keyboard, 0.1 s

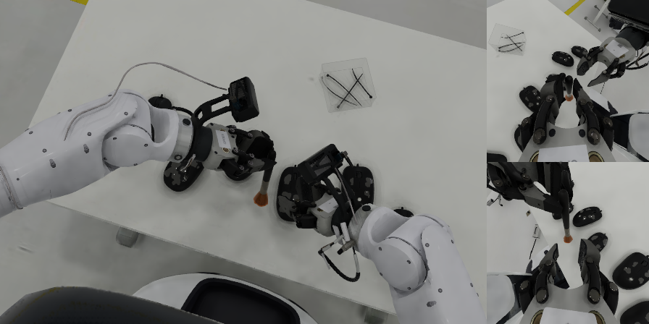R 81 969 271, -67 56 49, 73 35 59, 39. L 40 932 323, 88 47 -4, 15 -35 -93, 13. Camera 1121, 0 95 32, 100 0 0

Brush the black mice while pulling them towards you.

R> a2 w2 q1 l1 x1 L> i1 x13
